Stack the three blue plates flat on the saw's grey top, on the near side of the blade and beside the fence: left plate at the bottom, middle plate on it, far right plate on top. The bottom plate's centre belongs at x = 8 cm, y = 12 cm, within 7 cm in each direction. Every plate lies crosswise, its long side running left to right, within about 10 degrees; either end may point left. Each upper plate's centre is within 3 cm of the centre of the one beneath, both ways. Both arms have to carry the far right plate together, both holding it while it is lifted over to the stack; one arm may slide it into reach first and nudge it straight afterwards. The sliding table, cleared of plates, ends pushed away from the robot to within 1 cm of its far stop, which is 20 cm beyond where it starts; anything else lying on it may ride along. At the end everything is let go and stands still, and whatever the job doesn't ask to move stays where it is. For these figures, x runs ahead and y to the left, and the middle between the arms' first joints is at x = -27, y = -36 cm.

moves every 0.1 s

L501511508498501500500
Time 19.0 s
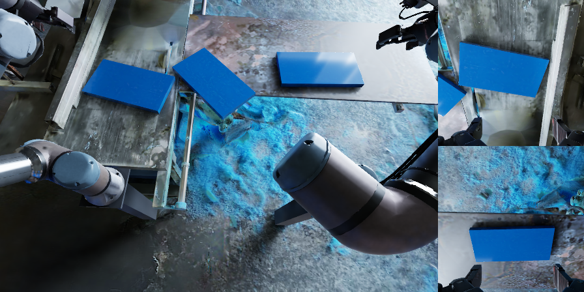C565 R633622389501588547400500502087 L380621400502589546400499506088

L503522517497501501500
L505542532493503501500
L508560545491504501500
L509574555489505502500
L510583562487505502500
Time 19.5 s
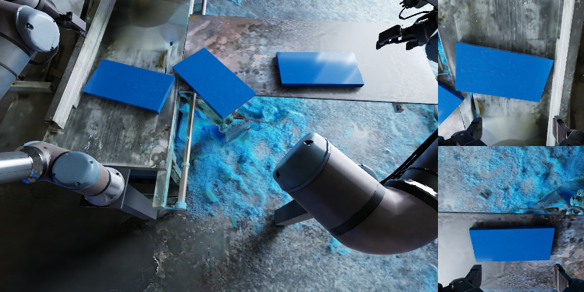C565 R633622389501588547400500502087 L382634410502592539400498509088

L510589566487506502500
L510591568486506502500
L510593568486506502500
L511593569486506502500
L511592569486506502500
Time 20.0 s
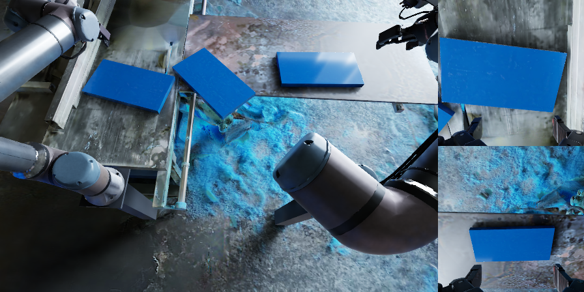C565 R633622389501588547400500502087 L385661430502597525401498516088

L511593570486506502500
L511593570486506502500
L511593570486506502500
L511592569486506502500
L511591568486505502500
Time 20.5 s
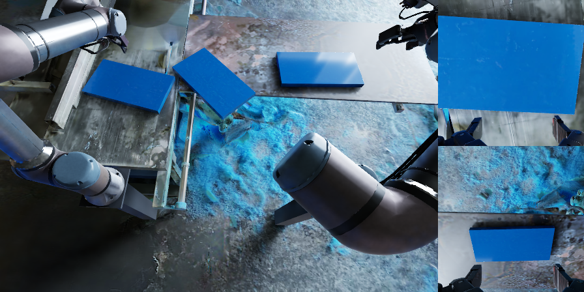C565 R633622389501588547400500502087 L388688451501599510402499522088

L509580559488505502500
L508569551490504502500
L505549535493503501500
L503532522495502501500
L502518512497501500500
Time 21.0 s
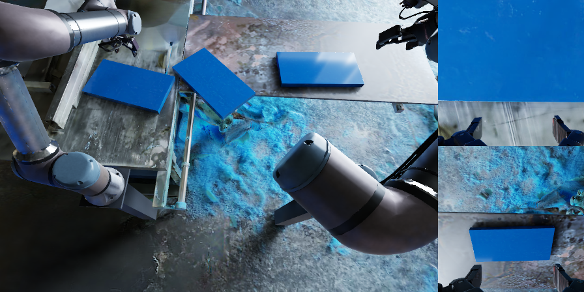C565 R633622389501588547400500502087 L390707465500600501403500526088

L501509506
L500504503
L500502502
hold
hold
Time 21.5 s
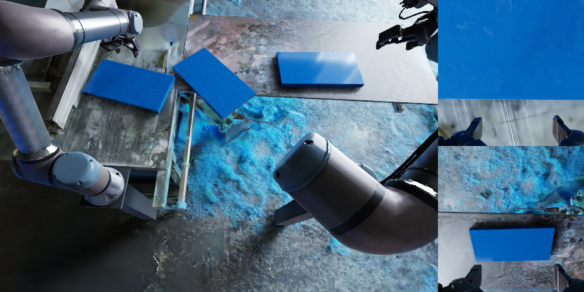C565 R633622389501588547400500502087 L390709466500600500404500526088

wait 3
L496513501
L493526503
L493542503
L494553502
L496551501
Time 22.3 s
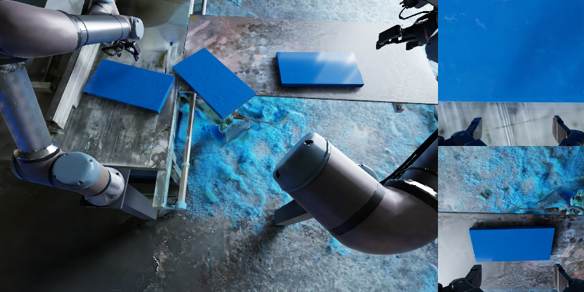C565 R633622389501588547400500502087 L389717467500600500403500526088

L497546501
L498534495
L498524491
L498514479
L498508470500498500500
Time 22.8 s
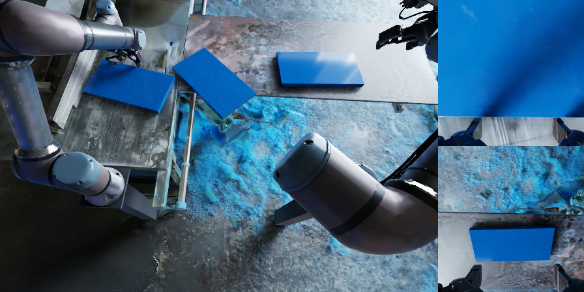C565 R633622389501588547400500502087 L388727465500600500403500526088

L499504459500496500500
L500500451500495500500
L501500445500494500500
L502500441500494500500
L504500440500493500500
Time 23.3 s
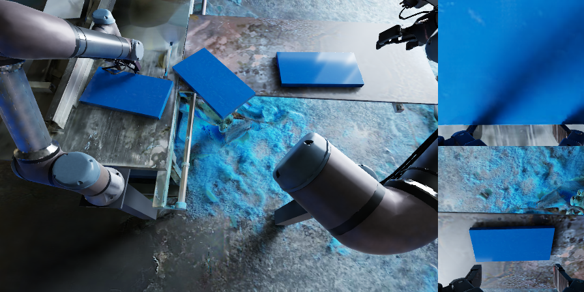C565 R633622389501588547400500502087 L388727451500600500402500521088

L505500439500493500500
L506499439500493500500
L507499439500493500500
L509499439500493500500
L510500440500493500500
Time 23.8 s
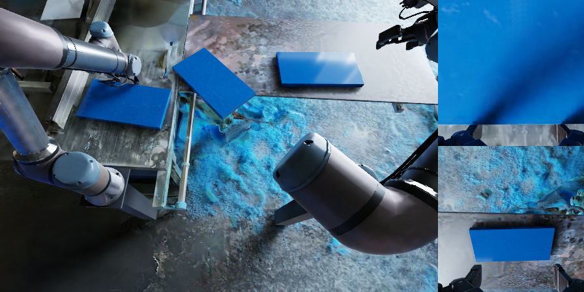C565 R633622389501588547400500502087 L390727433500600500401500514088

L511500440500493500500
L511500440500493500500
L512500442500493500500
L512500443500493500500
L509500457500494500500
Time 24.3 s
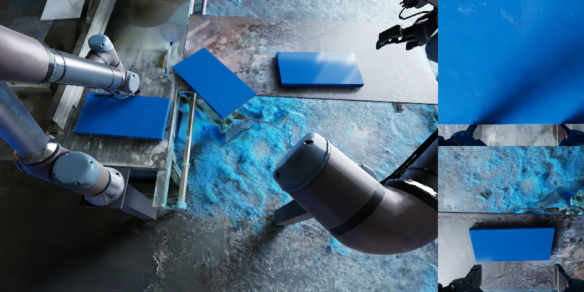C565 R633622389501588547400500502087 L394727416500600500400500507088

L506500471500496500500
L504500483
L502500491
L501500496
L501500497
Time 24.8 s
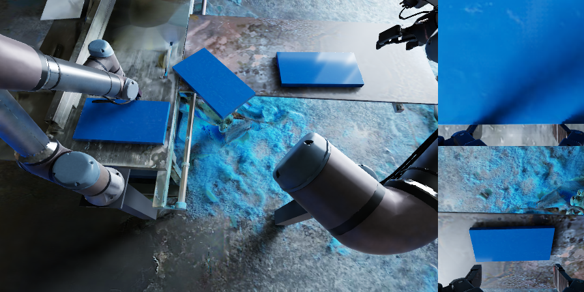C565 R633622389501588547400500502087 L395727411500600500400500504088

hold
hold
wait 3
R490509504499505501500 L500487504
R481519507498510503500 L500474508
R464536514495519505500 L504452512
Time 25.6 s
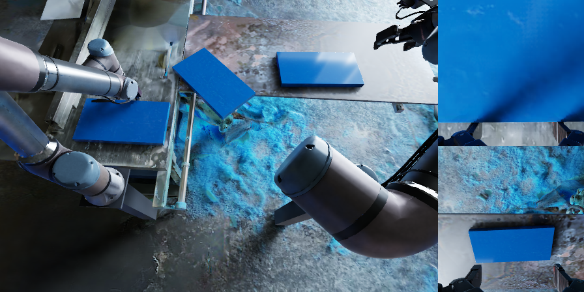C565 R631624390502589546400499506087 L395725410500600499400500504088

R450550520494527507500 L509434516501502500500
R437562524492533508495 L520439523502515500500
R428570527491538509495 L531449530503529500500
R423574528491540510493 L543465540505541500495
R420576529491541510490 L552478547505549500495
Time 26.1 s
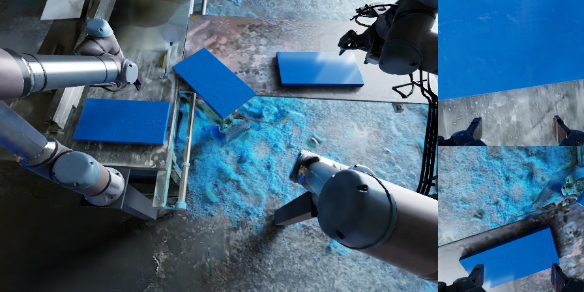C565 R613642397507593537408492539082 L402709418500600502403500523088

R419578529491542510500 L559487552506553500492
R418578529491542510500 L562492554506554500490
R418579529490542510500 L565495556506555500494
R418579529490542510500 L565496557506556499494
R418578529490542510500 L566496557506556499494
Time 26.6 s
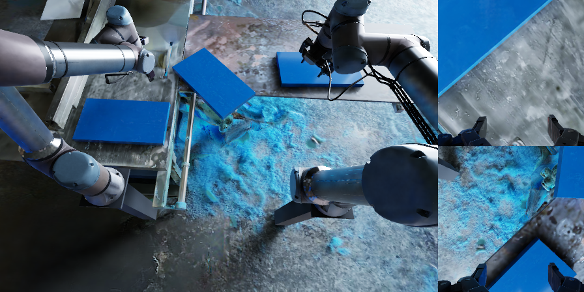C565 R589665406510597523435489575077 L420707434503600507430497571078

R418578529490542510500 L566497557506556499500
R418578529490542510495 L566497557506556500495
R418579529490543510495 L566497557506556500495
R419578529490542510493 L561497553506552500500
R420577529490541510490 L556498548505547500500
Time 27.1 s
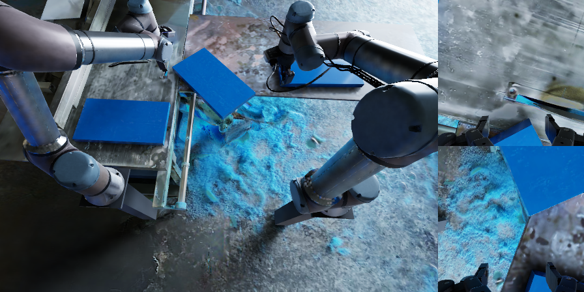C565 R564689415506599508474493596072 L439706451508599509480492598072

R430567525491536509500 L540499534504534500500
R439558522493531507500 L526499523502523500500
R457541515495522505500 L515500513501513500500
R472526510497514503500 L507500507501506500500
R484514505498507502500 L504500504500503500500
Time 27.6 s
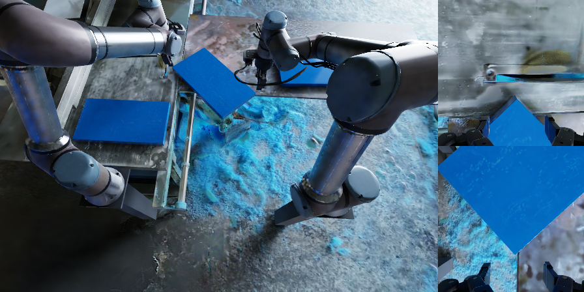C565 R548704420500600501503499600067 L447705457511599509504490599072

R492507503499503501500 L502500502
R496503502
R498502501
hold
hold
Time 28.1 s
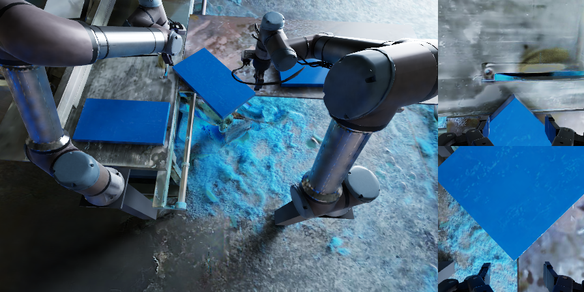C565 R546706421500600500505500600067 L447705458511599509505490599072

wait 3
R499514499 L498515501
R498528498500501500500 L497530502
R496544497 L496545504
R495555496 L495555505
R496552496500501500495 L496552504500500500491
R497547497500501500495 L497547503500500500491
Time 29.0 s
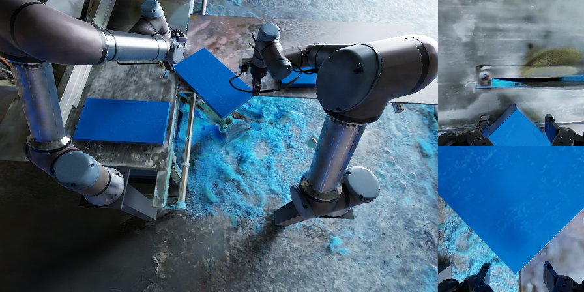C565 R545717421500600500506500600067 L446717459511599509504490599072

R498533497500501500495 L498533501500500500491
R499521498 L498521500
R500512498 L499512500
R500506499 L499506500
R500503499 L499503500
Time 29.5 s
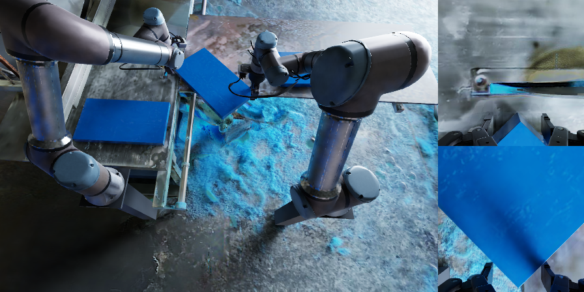C565 R545724420500600500507500600062 L446724459511599509504490599063

R500502499
hold
hold
hold
R500499500500500500486 L500499500500500500486
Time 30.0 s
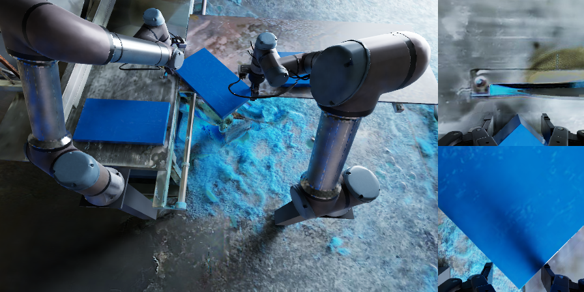C565 R545724420500600500507500600062 L446724459511599509504490599063

R500499500500500500486 L501499500500500500486
R499498501500500500474 L502498500500500500474
R499498501500500500475 L502498499500500500474
R498498501500500500470 L503498499501500500469
R498497501500500500472 L503497500501500500471
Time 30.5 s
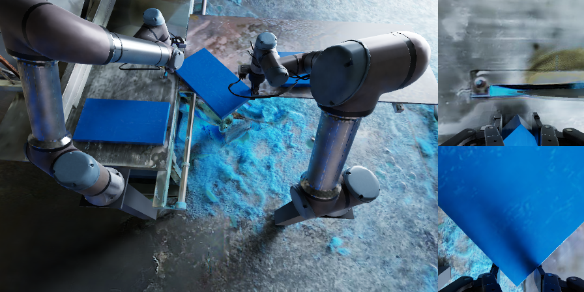C565 R545724420500600500507500600044 L445724459510599509504490599041

R499496502500500500475 L504497499500500499479
R499495502500500500475 L504496499500500499479
R498488502501500500476 L504489499500500499479
R498481503 L505482499
R497469503 L505470499
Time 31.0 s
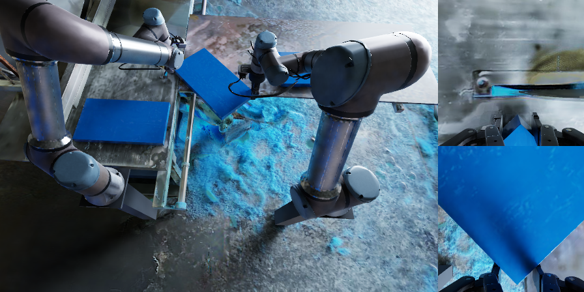C565 R546723419501600499507501600042 L445723459510599509504491599040

R496458504501500501478 L506459500
R496464504501500501478 L506463501
R496472504501500501478 L507471501
R496481504 L507481501
R496488504 L507488501
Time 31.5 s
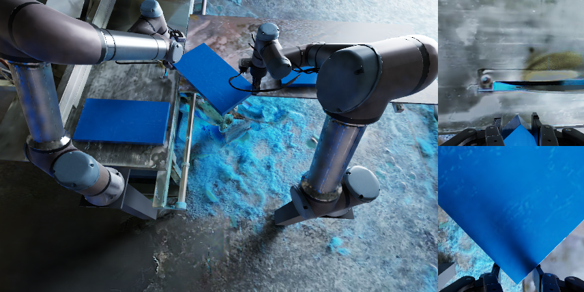C565 R545715419501600499507501600042 L445715459510599509504491600040

R496492504 L507491501
R496493504 L507493501
R496494504 L507494500
R496495503 L507494500
R496495503 L507494500
R496495503 L507495500
R496495503 L507495500
R496495503 L507495500
R494493504 L505493499
R492491504502499501490 L503491498
R488486505502498501490 L498486495501499499490
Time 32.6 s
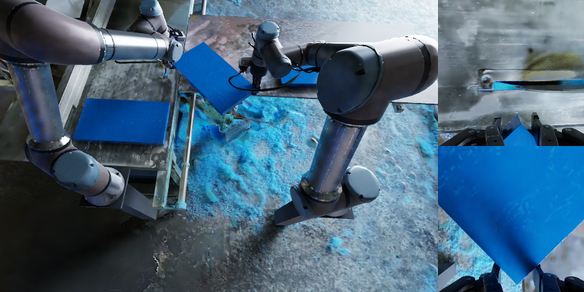C565 R545714419501600498507502600042 L445714459510599509504490599040

R484482506502497501490 L492482493501498499490
R476478507502495502490 L482479488501496499490
R470475508501493502490 L474477483500495499490
R459478509501491502490 L462480477500492499490
R450481510501489502490 L451484471500490499490
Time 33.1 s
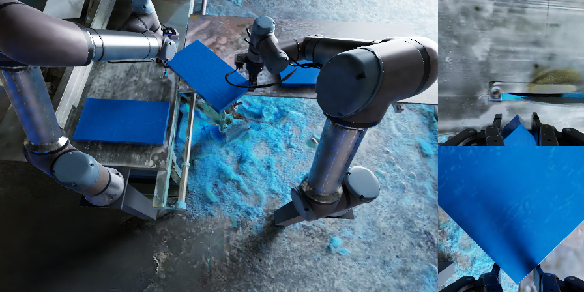C565 R539709421501600499502501600041 L437709455509599510499490600040

R439487510501487502490 L439488463500488499490
R431491510501485502490 L430492458501487498490
R423494504501485502490 L424494450501486498490
R418495497501485502490 L420495444501486498490
R416496493501483501490 L419496433501484498490
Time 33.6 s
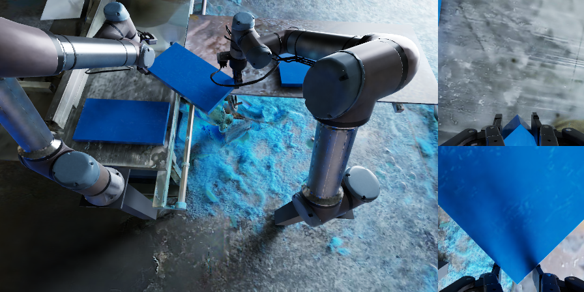C565 R521708422501600499488501599041 L415708441507599511485490598040

R415496490501481501490 L419496424501482499490
R415496489501480501490 L422496415501481499490
R416496488501478502490 L424496410501479499490
R415496485501478502490 L427497407501479499490
R415496483501478502490 L430498406501480498490
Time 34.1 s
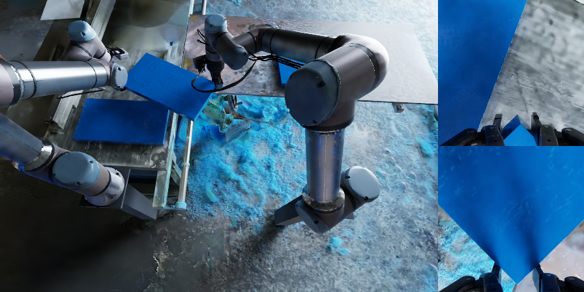C565 R497708418502600499468501595041 L390707415505599512465490593040

R414496480501479502490 L432498406501480498490
R413497477500480502490 L434499406501481499490
R412497475500480502490 L436499406501481499490
R411497474500480502490 L437499407501481499490
R413497473500481502490 L440499411501482499490
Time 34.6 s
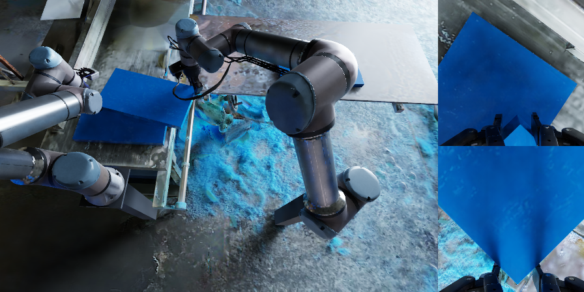C565 R473708412501600499449501586041 L369707386502599513447490584040

R414496473500482502490 L443499415501482499490
R423500476500484502490 L452503425501484499490
R432503478500486501490 L459506435501486499490
R442509481500488501490 L467511446501489499490
R450514484500489501490 L473516455501490499490
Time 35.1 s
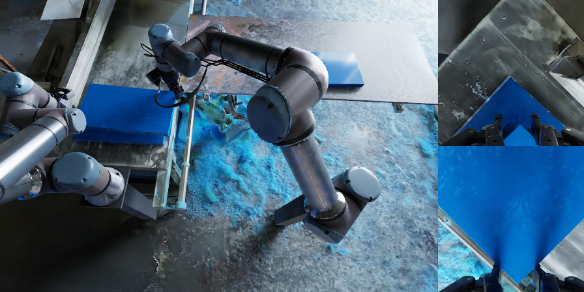C565 R453709405501600499436501577041 L354709364500599513434490574040

R462518487500492501490 L481520469501494499490
R473521490500494502490 L488522480501496499490
R482519493500496502490 L494520490
R488516495 L498517496
R491510497 L500512499
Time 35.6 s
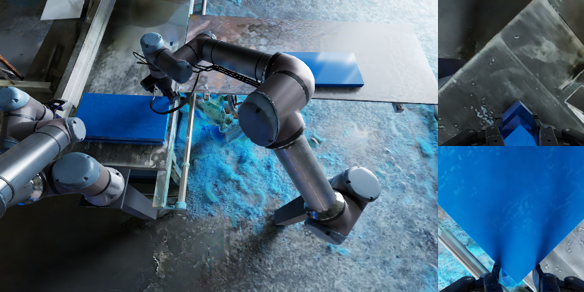C565 R446715403501600499432501574041 L350715357500599513430490571039

R493506497 L501507501
R494502497 L501503502
R494500497 L502501503
R494499497 L502499503
R494499497 L502499503
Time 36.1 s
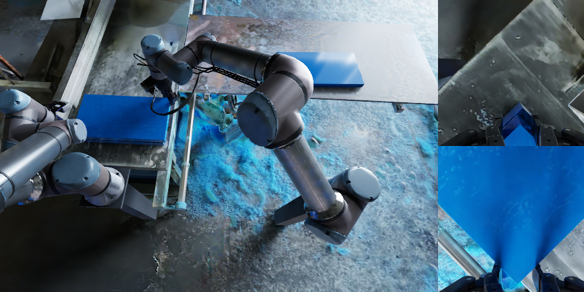C565 R446716403501600499432501573041 L349717356500599513430490571039

R494498497 L502498503
R494498497 L502498503
R494498497 L502498503
R494498497 L502498503
R498498499501500501519 L498498501501500499520
R502498501501500501519 L495498500501500499520
R502486501500500501519 L494487499502500499520
R503473502500500501519 L495474501502500500521
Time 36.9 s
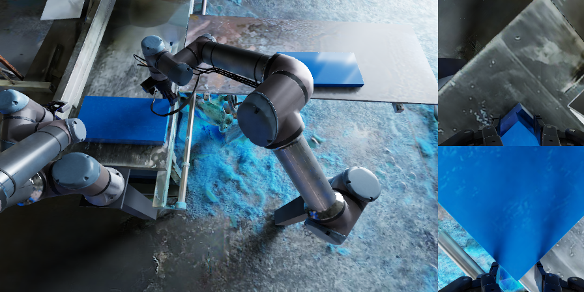C565 R446716403500600499432501573053 L349716356501599514430490571052

R513456506500500501513 L504459503501500500514
R522445509 L516446506
R545452517 L542454514
R566464524 L565465521
R585479530 L583479527501500499500
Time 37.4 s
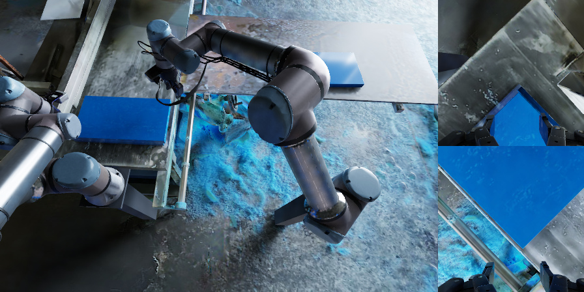C565 R455704406500600499432501573059 L357704359501599514430490571059

R596489534 L595489531
R602494535501499500500 L601495533502500499500
R604497536 L604498533
R606499536 L606500533502499499500
R606499536 L607500533
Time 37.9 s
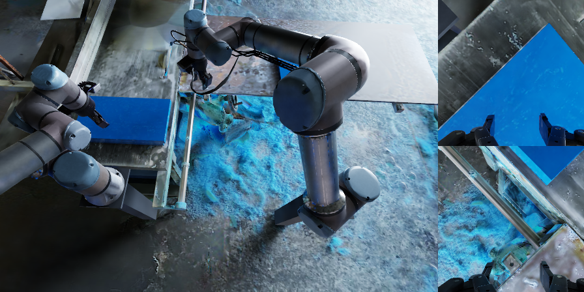C565 R485702417500600499431500573059 L386702370501599516430490571059

R607500536 L608500533502499498500
R607500536 L608501533
R607500536 L609501534
R607500536500499500500 L609501534502500498500
R607500536 L609502534
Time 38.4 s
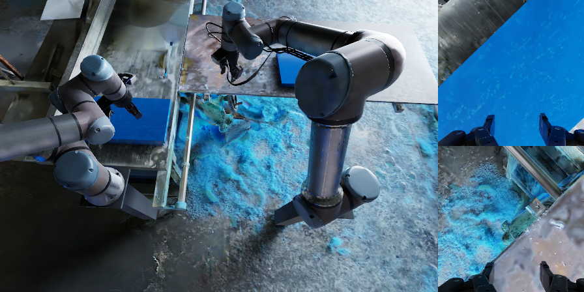C565 R517703429500600499431500572059 L417702380503599517430490570059

R607500537 L609502534
R607500537501499500505 L609502534502499498505
R607500537501499500505 L609502535502499498505
R607500536501499500505 L608502535502499498505
R607500536501499500505 L608502535502499498505
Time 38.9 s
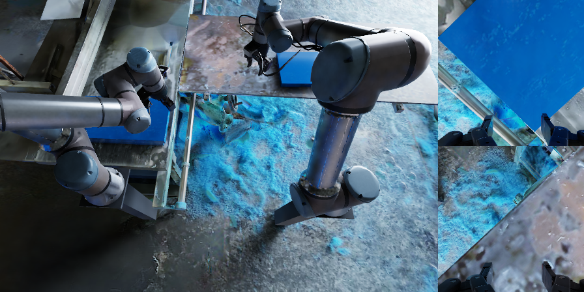C565 R548703440500600500430500572064 L449703391504598519429490570064

R607500536 L608503535
R607500536 L608503535
R608500536 L608503535
R608501536 L608502535501500499500
R608501537 L608502534
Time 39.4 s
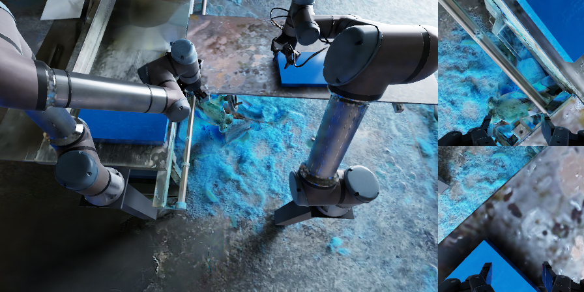C565 R580703451500600500430500571064 L481703402505598520429490569064

R608502537 L608502534502500499500
R608502537500499500500 L608502534
R608502536 L608503534502499498500
R608502536 L607503534
R608502536 L607503534
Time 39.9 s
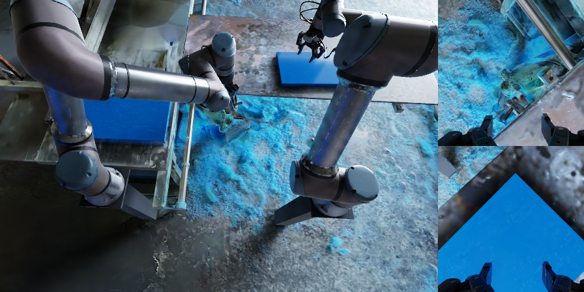C565 R612704463500600500429500571064 L513704413506597521428489569064

R608502536 L607502534
R608502536 L607502534501500498500
R608502536 L607502534501500498505
R608502536500499500500 L607502534502500498505
R608502536 L607503534502499499505
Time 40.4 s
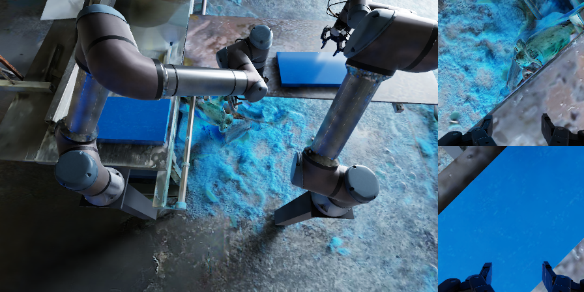C565 R643705474500600500429500571064 L545704424508597522428490568066

R608502536 L607503534502499499505
R606502535500499500505 L604503533
R603502533500499500505 L600503532
R589502528500499500505 L586502527
R576502524500499500505 L572502523501500499500
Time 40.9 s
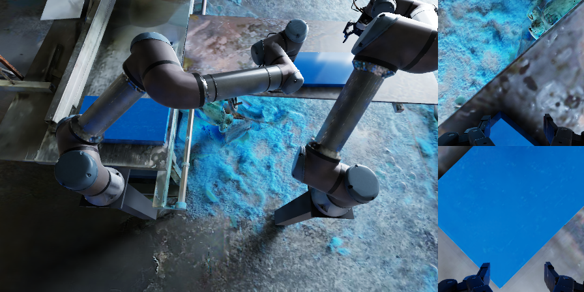C565 R674705485500600500428500570069 L575705435508597524427489568069

R552501516 L549502515
R533501510 L530502509
R519501505 L516502504
R510501503 L508501501
R505501501 L504501500
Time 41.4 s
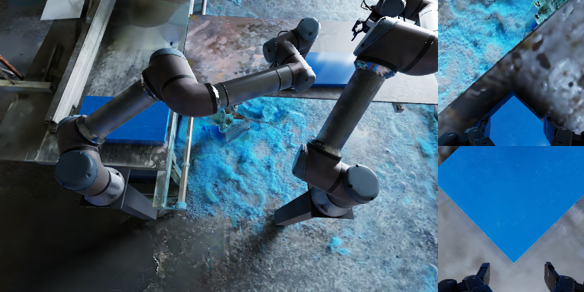C565 R684705488500600500428500569069 L585705438509597524427490568069

R503500501 L502501499
hold
hold
hold
hold
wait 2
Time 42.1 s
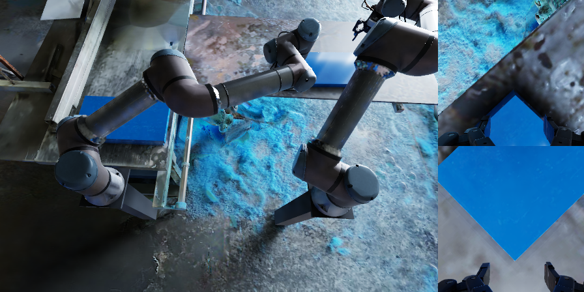C565 R685705488500600500428500569069 L585706438509597525427489568069

hold
hold
L500497501
L500497501
L501497501
L501497501
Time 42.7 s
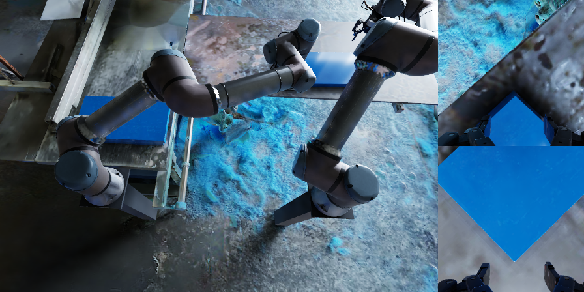C565 R684705488500600500428500569069 L585706438509597524427489568069

L501498501
L500499500
hold
L499503500
L499503500
L499503500
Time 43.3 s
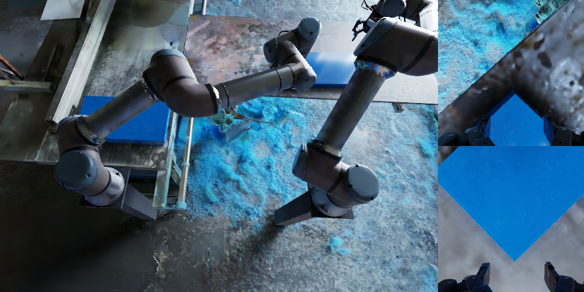C565 R684705488500600500428500569069 L585705438509597525427490568069

L499502500
hold
hold
hold
hold
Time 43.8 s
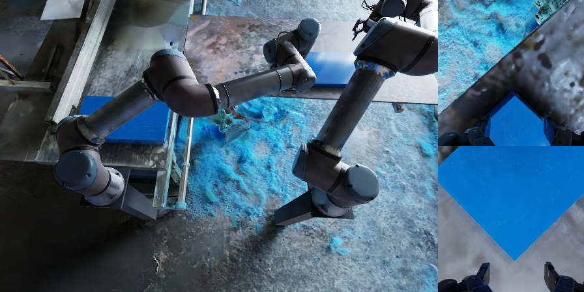C565 R684705488500600500428500569069 L585706438509597524427489568069

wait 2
R499511499 L500508500
R499521499 L499518500
R499535498 L498533500500499500500
R499547498 L497544500
R499548497 L497547500
R499546498 L497547500
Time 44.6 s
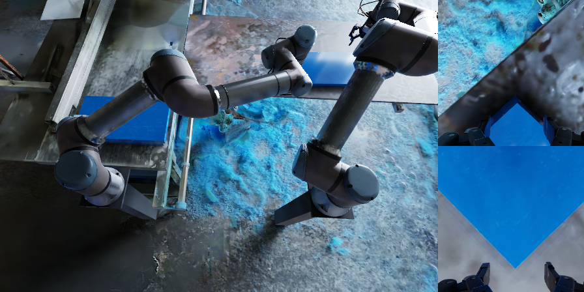C565 R684714488500600500428500569069 L585714438509596525427490567069

R499540498499501500493 L497543500500499500494
R499534498499501500493 L498537500500499500494
R499525499499501500493 L498527500500499500494
R499517499 L498519500
R499511499 L498513500
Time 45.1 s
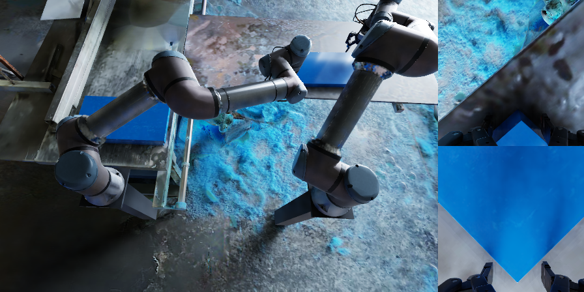C565 R684723488500600500429500570062 L584722438510596525426490567063

R499507499 L499509500
R499505499 L499507500
R499503499 L499506500
R499502500 L499505500
L499503500
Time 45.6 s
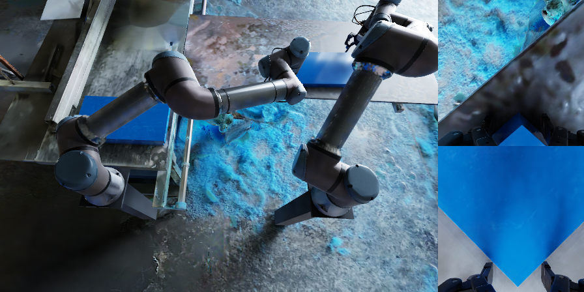C565 R684724488500600500429500570062 L584724438509596525426490567063

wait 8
L500498500
L500497500
L500497500
L500497500
L500497500
L500497500
L500497500
L501497500
L501497500
L501497500
L501497500
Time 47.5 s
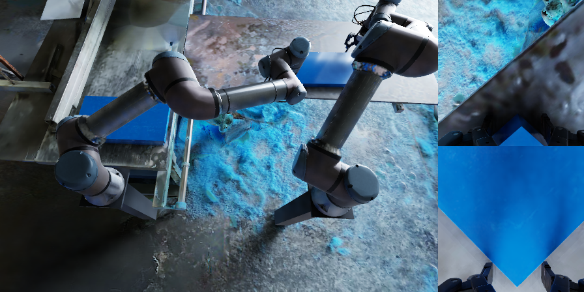C565 R684724488500600499429500570062 L584724438509597525426490567063

L501498500
hold
hold
R500499500500500500486 L500499500500500500486
R500499499500500500486 L501499500500500500486
R499499499500500500474 L501498501500500500474
